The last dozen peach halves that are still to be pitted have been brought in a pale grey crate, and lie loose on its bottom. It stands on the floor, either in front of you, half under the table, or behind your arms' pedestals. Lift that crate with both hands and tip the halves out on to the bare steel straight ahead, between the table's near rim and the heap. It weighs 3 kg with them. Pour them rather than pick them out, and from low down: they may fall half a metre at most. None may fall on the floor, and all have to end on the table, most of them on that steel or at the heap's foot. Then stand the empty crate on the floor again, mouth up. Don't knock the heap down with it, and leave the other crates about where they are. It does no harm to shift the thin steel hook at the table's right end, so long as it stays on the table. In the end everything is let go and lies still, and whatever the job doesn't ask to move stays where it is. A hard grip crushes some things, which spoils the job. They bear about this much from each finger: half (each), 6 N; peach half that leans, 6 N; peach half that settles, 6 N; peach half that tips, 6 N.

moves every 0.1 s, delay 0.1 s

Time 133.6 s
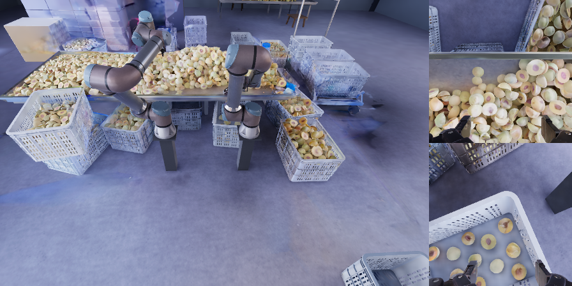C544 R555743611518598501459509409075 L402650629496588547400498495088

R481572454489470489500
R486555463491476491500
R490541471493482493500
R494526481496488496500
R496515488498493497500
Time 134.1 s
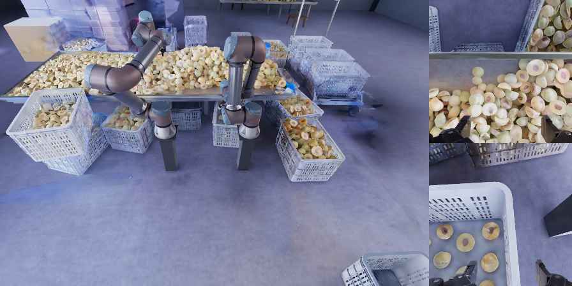C544 R549764598529596497487501401075 L402650629496588547400498495088

R498508494499496499500
R499504497
R500502499
hold
hold
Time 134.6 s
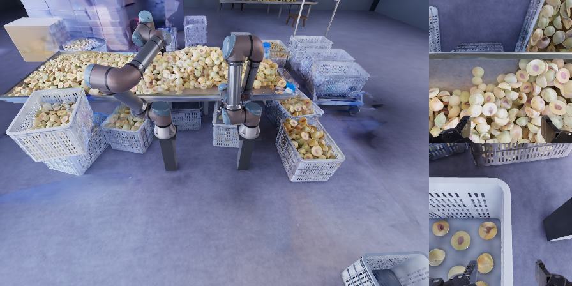C544 R548766596530595498492500400075 L402650629496588547400498495088

hold
hold
R500506499
R499513499
R499530497
R498546497
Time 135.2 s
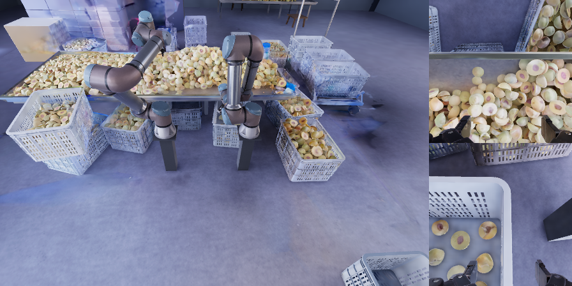C544 R548768596530595498492500400075 L402650629496588547400498495088

R499559497
R499568497
R499566497
R499561498
R499548499
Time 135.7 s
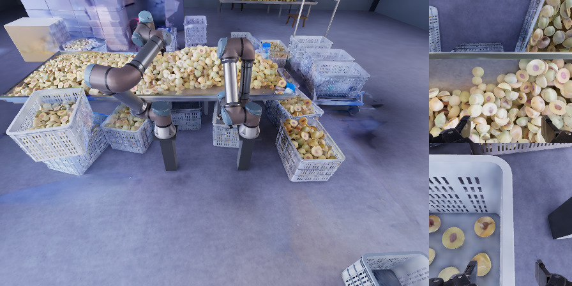C544 R548785595531595497492500400075 L402650629496588547400498495088

R500537500
R500524500500500500460
R500515500500500500460
R500508501500500500460
R500504501
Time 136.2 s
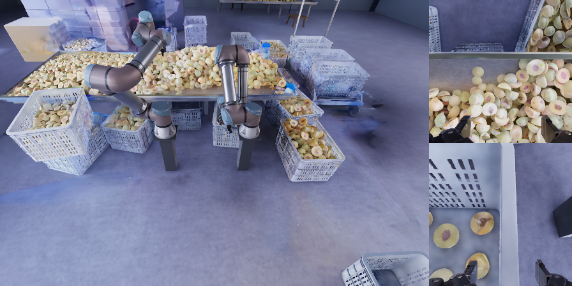C544 R548795595531595497492500400068 L402650629496588547400498495088

R500502501500500500460
R499501501500500500460
R500500501500500500466
R500500501500500500466
R500500500500500500475
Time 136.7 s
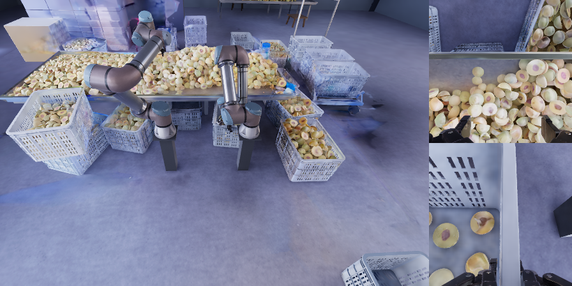C544 R548796595531595497492500400020 L402650629496588547400498495088

R500500500500500500485
R500500500500500500485
R500500500500500500485
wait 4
R500499500
hold
R500498500
R500498500
R500497500
R500496500
R500496500
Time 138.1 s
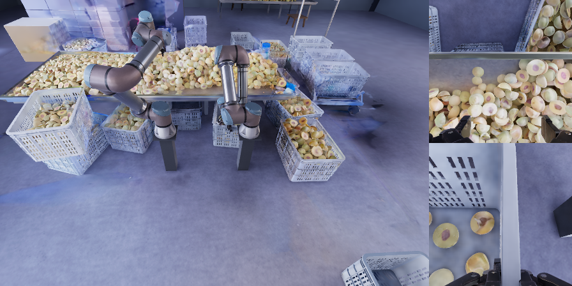C544 R548796595531595497492500400015 L402650629496588547400498495088

R500497500
R500497500
R500498499
hold
hold
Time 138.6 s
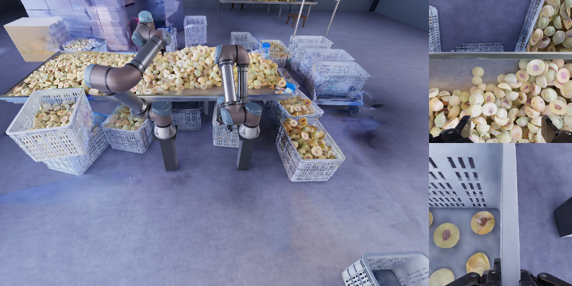C544 R548795595531595497492500400015 L402650629496588547400498495088

hold
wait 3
R498492504498501500490 L502501499
R496484508496501500490 L503502498
R489485506496503500490 L508504495499502500500
R482488503497504500490 L512507492498503500500
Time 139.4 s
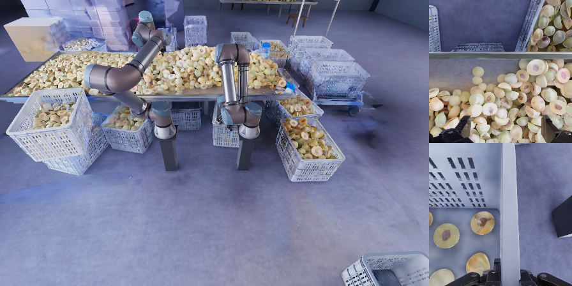C544 R548793595531595496492498400015 L402650629496588547400499495088

R472492496498506500490 L518510488496505500500
R464495491499508500490 L523513485495506500500
R454497483499510500490 L530517480494507500500
R447498478499511500490 L535520476494509500500
R440499470500512500490 L540523472493510500500
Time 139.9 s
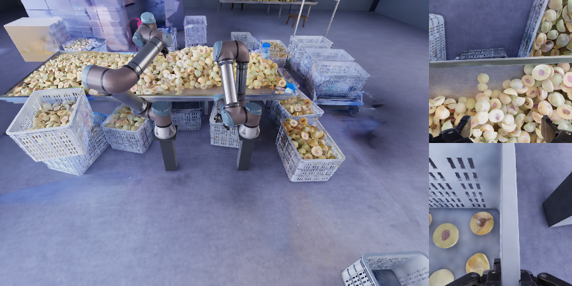C544 R539791594530595491485496401015 L408653625499590544400498500088

R436499464500512500490 L543526469492511500500
R435499458500512500490 L545527467492512500500
R435498453500511500490 L546528466491512500500
R438498447500510501490 L546528465491512500500
R441498443500509501490 L546528465491512500500
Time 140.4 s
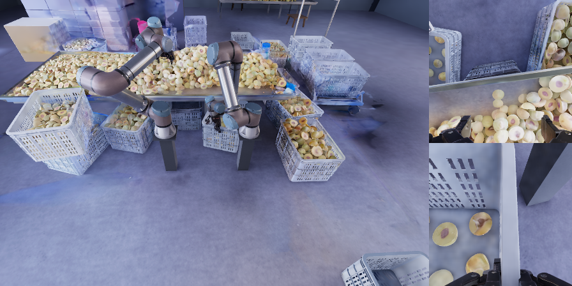C544 R521791583529595488473496404015 L421660616503593536401499512088

R445498439500507501490 L547527465492512500500
R449498436499506500490 L547527465492513500500
R454498433499504500490 L547527464492513500487
R457499430499503500490 L547526464492513500487
R461499427 L547526463492513500487
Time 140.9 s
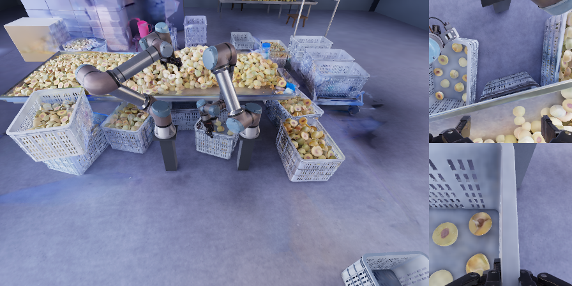C544 R505790564528595485466495406015 L435668606508596528403501525088

R464499426 L547526463492513500490
R468498424 L546525462492512500500
R471498423500499501490 L546525462492512500500
R473498422 L544525461492512500500
R475498421 L543525460493512500500
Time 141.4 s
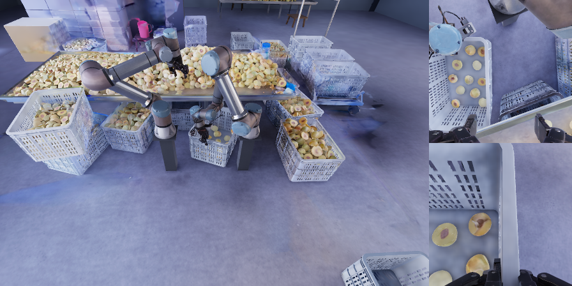C544 R495790542528595485465495406015 L449676595511598518407504537074

R477498421500498500490 L540525460493512500500
R478499420499497500490 L539524460493512500500
R480499419 L536524461493512500500
R481499419499497500490 L534525462494512501500
R481499419 L531525463494511501500
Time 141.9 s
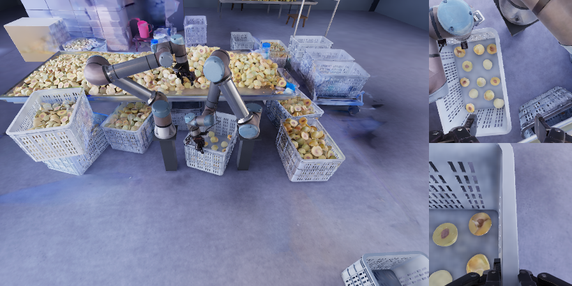C544 R488789519528595485468495405015 L461683583513599510412507548074

R481499419499497500490 L530526463494511501500
R482499418 L528526464494511501500
R482499418500497500490 L526526464495511501500
R483499417500497500490 L524525464495511501500
R484499417500497501490 L523524464495510501500
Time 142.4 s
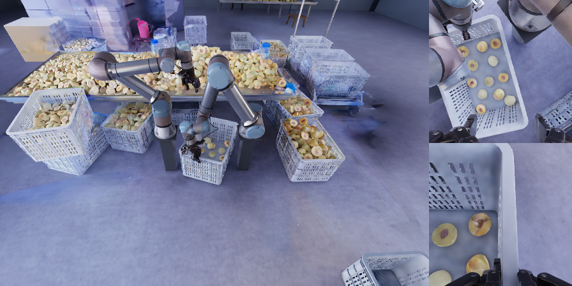C544 R483789495528595486470495405015 L470690573513599502419509557074

R485499417499497501490 L522523462495510500500
R487499417499497501490 L521522461495511500500
R488499417499497500490 L520521458496511499500
R490499416499496500490 L519519456496512499500
R492499416499496500490 L517517452496512499500
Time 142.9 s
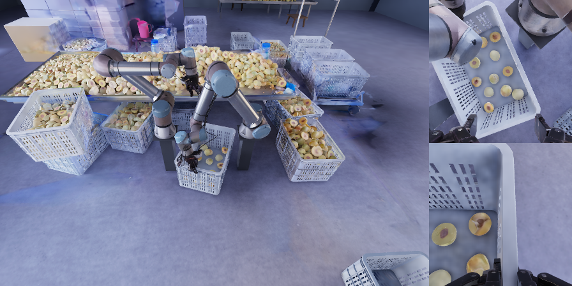C544 R479789471528595487474494404015 L477697561513599496425512565074

R494498415499495500490 L516515448496513499500
R497498415499495500490 L514514444496513498500
R500498415499495500490 L512513441496514498500
R503498416499494500490 L509512438496514498500
R506498416499494500490 L507512435496514499500
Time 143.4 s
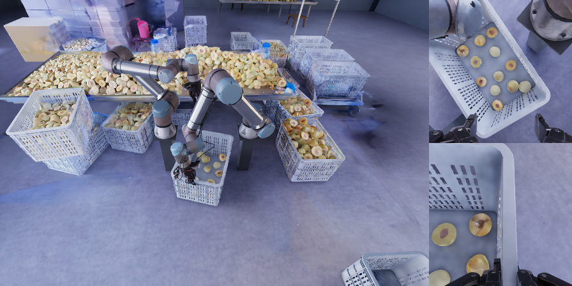C544 R478788446529595488478494403015 L482701546514599490435516574074

R509498416499493500490 L504512433496515499500
R512498416499493501490 L502513431496515500500
R515498416499492501490 L498515430496515500500
R517498417499492501490 L496516429497515501500
R520498418499492500490 L493520429498515502500
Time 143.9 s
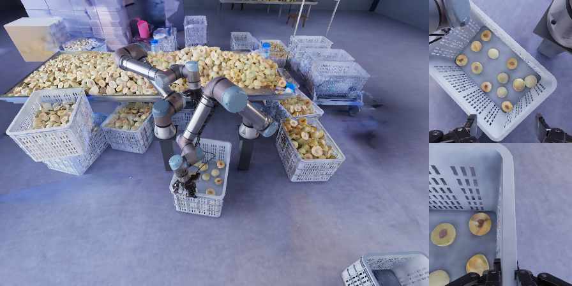C544 R481788422530595490485494401016 L483705526513598484447520583074

R522498418499492500490 L491523429499515502500
R524498419499492500490 L488528430501515503500
R526498419499491500490 L486532432502515503500
R528498420499491500490 L484537433504515504500
R529498420499491500490 L482541435505515504500
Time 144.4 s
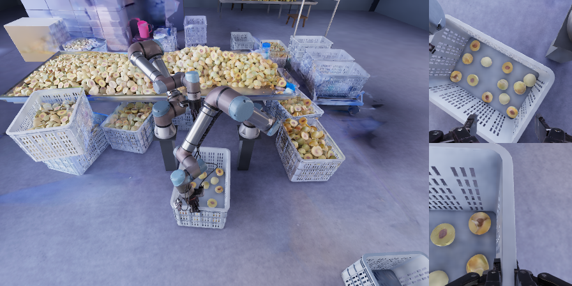C544 R488788399531595492494494400016 L481712504508598482460520590074

R531498421499491500490 L480545437506515504500
R532498421499492500490 L479548439508514504500
R533498423499492500490 L477552442509514503500
R533498424499492500490 L475554445510514502500
R532502428500492500490 L475553450510513501500
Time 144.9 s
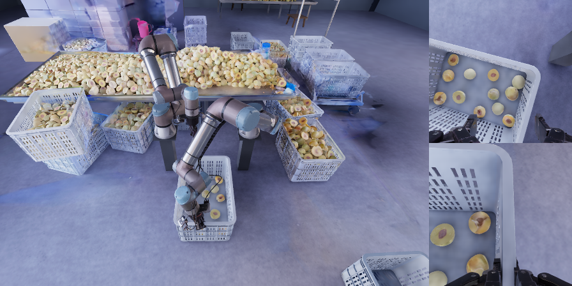C544 R497787376531595495503494400016 L475725485501599488474512596074

R530507431501493500490 L476551456509512501500
R526509440501494500490 L479545463508510500500
R522511447502495500490 L481539470507508500500
R519511461502496500490 L485530478506506500500
R500500500500500500490 L500500500500500500500
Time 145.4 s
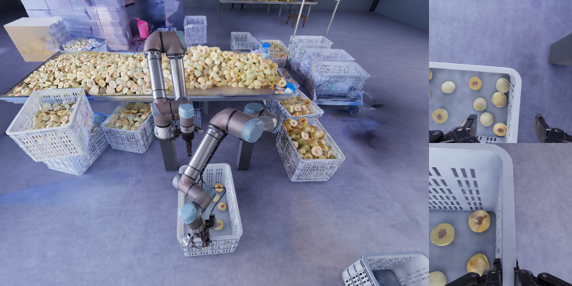C544 R504788358531595498510495401016 L469739472500600497485503599074

R500500500 L500500500500500500500
R496499509 L502495503
R496499509 L501498501
R492499512
R493499509
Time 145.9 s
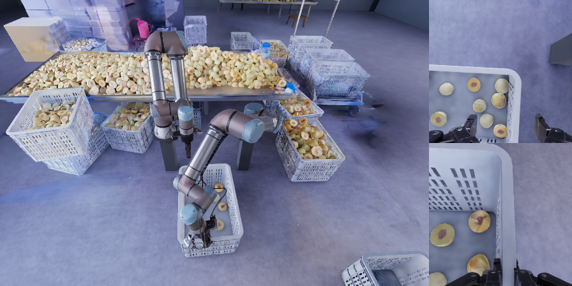C544 R505788358531595498510495401016 L468740472500600498486502599074

R494499506
R496499504
R497499502
R497499501
R497499500
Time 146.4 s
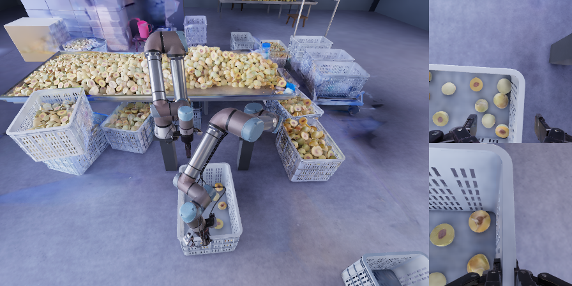C544 R504788360531595498509495401016 L468740472500600497486502599074

R497499500
R497496501501500500490
R497494503503500500490
R498491503503500501490
R498489502503500501490 L500501500
R500489497 L499503498
R503490492 L498506496
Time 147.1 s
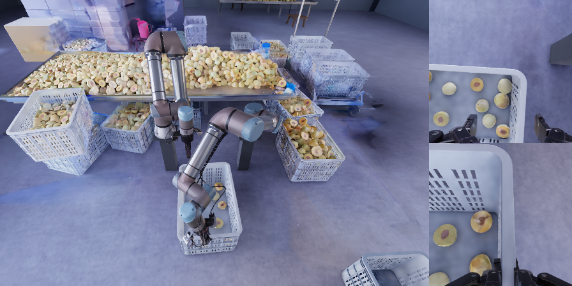C544 R504787361531595500509497400015 L468740472500600497486502599074

R506491483500498500490 L497511493
R509493474 L495514490501500500500
R512495469499497500490 L495517489
R514498467499497500490 L494519488502501500500
R514499467 L495518488
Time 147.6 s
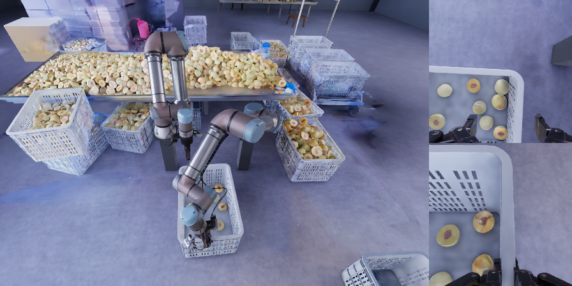C544 R506785357531595502511498401015 L467744469500600498486502599074

R513500468500497500490 L495517489
R511502473 L496514491
R508503478 L497510493
R505503484500499500540 L498507496
R503502490500499501540 L499504497
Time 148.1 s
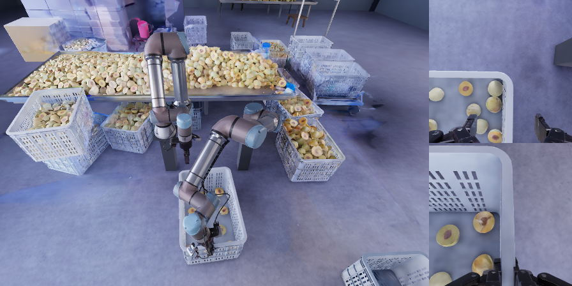C544 R510786349531595503514499401015 L466748466500600499487501599074

R501501493500500501540 L499502499
R500500495500500501540
R500501498500500500540
R500502499500500500535
R500502500500500500520
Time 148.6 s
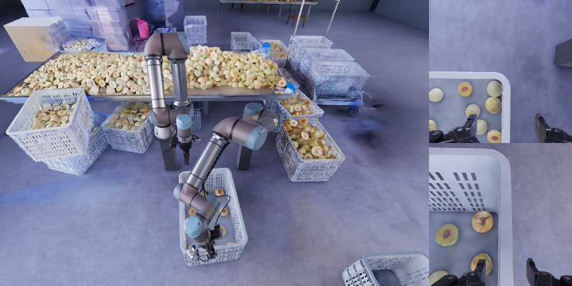C544 R510786346530595503514499401055 L466749466500600499487501599074

R500501500500500500519
R500501500500500500513
hold
hold
hold
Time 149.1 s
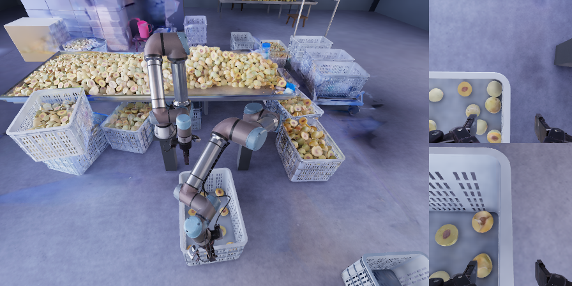C544 R510786346531595503514499401075 L466749466500600499487501599074

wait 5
R498494500
R496488500
R491472499
R486457498
R499457503499513499500 L500506499
R514463509498526497500 L501512499501500500500
R530473516497539495500 L501518499
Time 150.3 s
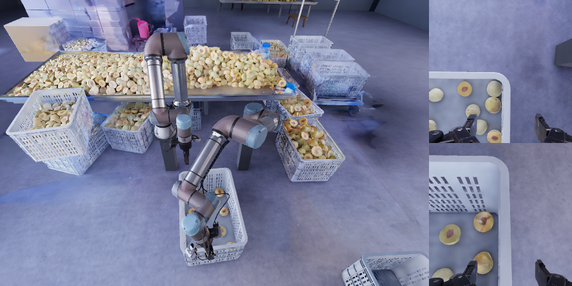C544 R509779346531595502511499401075 L466749466500600499487501599074

R541482522496547494500 L501522500
R548488526495552493500 L500524500
R551490529495554493500 L500525500
R553491533494555492500 L500526500
R553491535494555492500 L500526500
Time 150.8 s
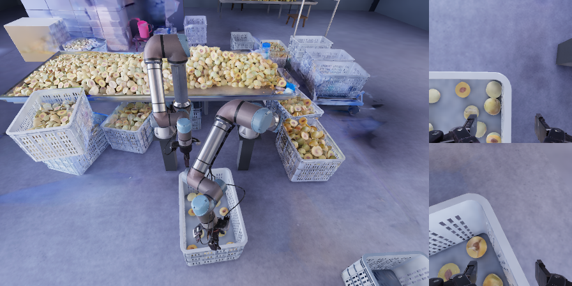C544 R520774352532593483464496407075 L466755466500600500487500599074

R554490537494555492500 L500525500
R555489539493555492500 L500525501
R553489541493554491500 L500524501
R552488543492554491500 L500524501
R547488541492548492500 L500522501
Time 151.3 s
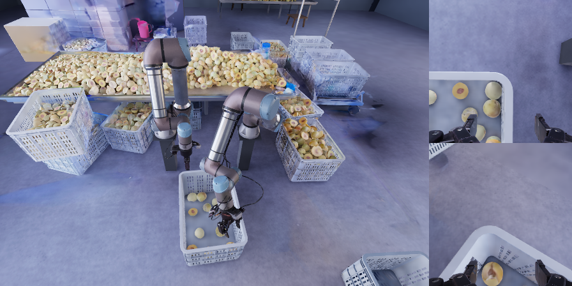C544 R536772363523589461419495442075 L466763466500600500487500599074

R542488538493543492500 L500520501
R532490531494533494500 L500515501
R524492524495525495500 L500512501
R515494516497516497500 L500507501
R509496509498510498500 L500505500
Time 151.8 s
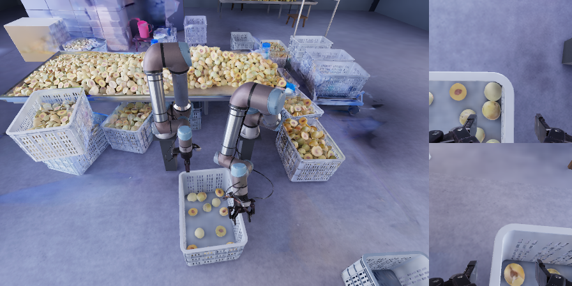C544 R547769373510585448402499480075 L466768466500600500487500599074

R505497505499505499500 L500503500
R502498502
R501498501
hold
hold
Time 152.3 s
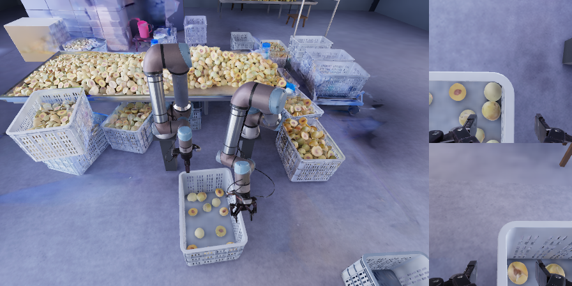C544 R549769375508584447401500486075 L466769466500600500487500599074

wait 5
R500506501 L499506501
R499511502 L499512502
R499525503 L498528503
R499539505 L497542503
R499550504 L498555503
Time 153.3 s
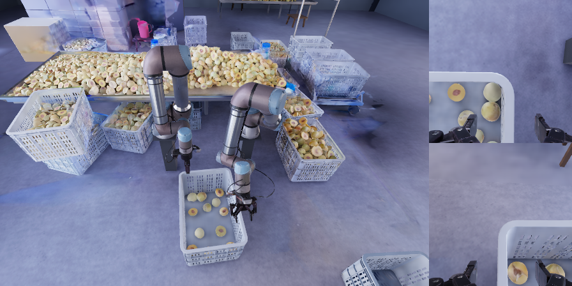C544 R549771376508584447401500486075 L466772466500600500487500599074

R499557503 L498563502
R499556502 L499562502
R499552501 L499558502
R499542501 L500545500
R499532500 L500535500
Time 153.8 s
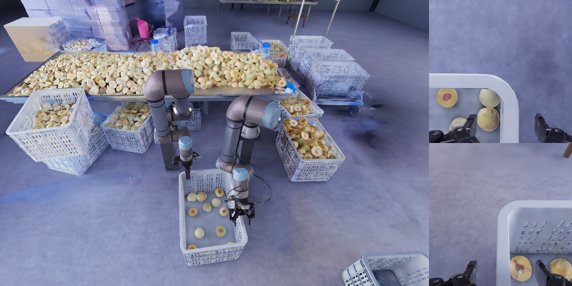C544 R549786376508584447401500486075 L465789467500600500487500599074

R499521500500500500460 L500522500500499500460
R500513500500500500460 L500513500500499500460
R500507500500500500460 L500507499500499500460
R500504500 L500503499
R500503500500500500460 L500502499500500500460
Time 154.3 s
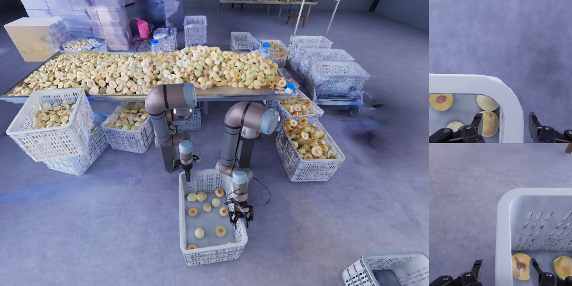C544 R549792376508584447401500486054 L465796467500600501486499599054

R500502500500500500460 L500501499499500500460
R500502500500500500466 L500500499500500500466
R500501500500500500466 L500500500500500500466
R500501500500500500475 L500499500500500500478
R498500500500500500485 L500499499500500500486
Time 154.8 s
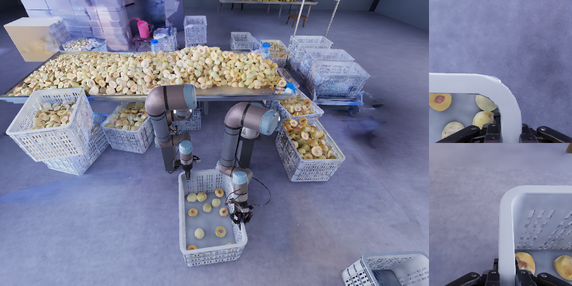C544 R549792376508584446401500485015 L465797467500600500486499599015

R498500501500500500485 L500499499500500500485
R498500501500500500485 L500499499500500500485
hold
hold
hold
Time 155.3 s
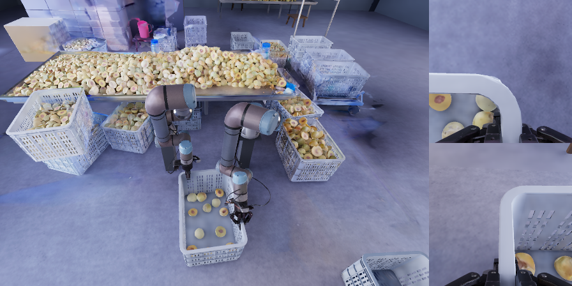C544 R549792376508584446401500485015 L465797467500600501486499599015

hold
L501499500
R498500501
R498499501 L501498500
R498499501 L501498500
R498498501 L501497500
R498497501 L500497500
R498492501 L500493500
R498488501 L500489500
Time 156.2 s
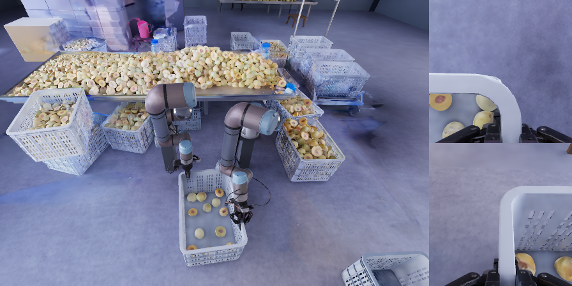C544 R549792376509584446401500485015 L465796467499600501486499599015

R498474501 L500476500
R497461500 L501464500
R497455500 L501459500
R498453499 L500457500
R498463500 L500468500
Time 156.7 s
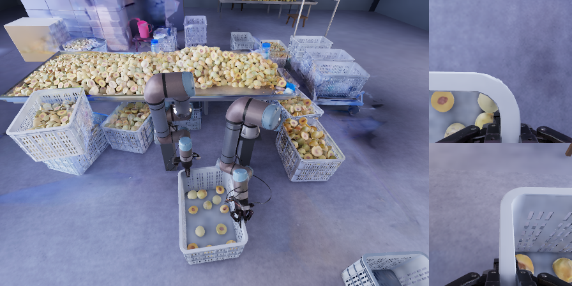C544 R549785377509584447401501485015 L465788467499600501486499599015

R498474500 L500478500
R498484500 L500488500
R498491500 L500494500
R498494500 L500497500
R498495500
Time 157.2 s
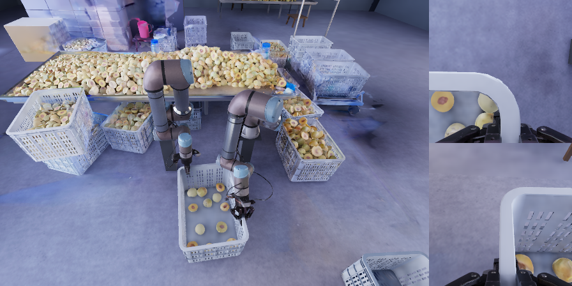C544 R549779377509584447401501485015 L465782467499600501486499599015

R498496500
R498496499
R498496499
R498496499
R498496499
R498496499
R498496499
R498496499
R498496499
R498494500 L501498500
R498491500 L501495501
R497484503 L501487504
R497477505 L501480506
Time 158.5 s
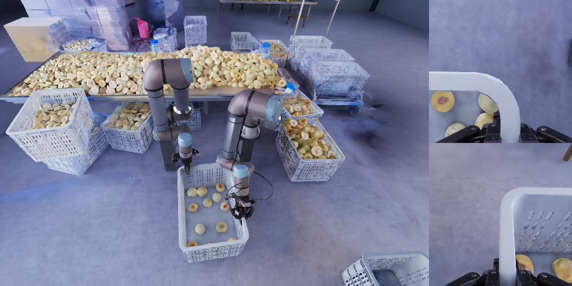C544 R549778377509584447401501485015 L465781467500600501486499599015

R497466508 L501468510
R497457511500501501490 L501459513
R496446515 L500447518500501500490
R496438518 L500439522
R495431522 L500432526
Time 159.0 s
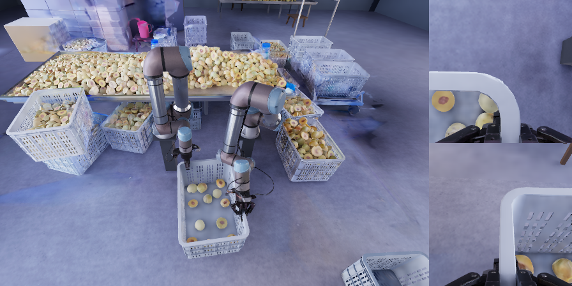C544 R549768379508584447401500486015 L465771470499600501486499599015

R494426524500502501490 L500428529500502500490
R494420528 L499424534
R494416531 L499422537
R493410535499502500490 L499418541499502500490
R493405539498502499490 L499415546499502499490
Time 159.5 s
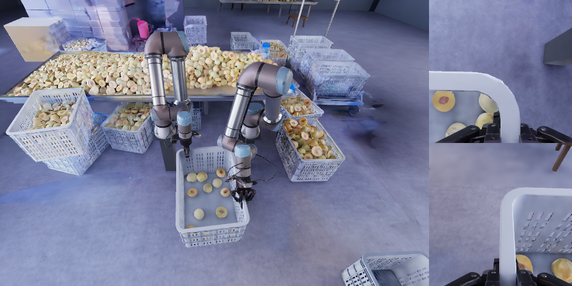C544 R547747387507585447401500487015 L465749479500600501488499599015

R493403542498503499490 L499414550498503499490
R493402544497503499490 L500415553498503498490
R493403547497503498490 L500416555498503498490
R493403549497503498490 L501418557497503498490
R493404551497503498490 L501420559497503498490
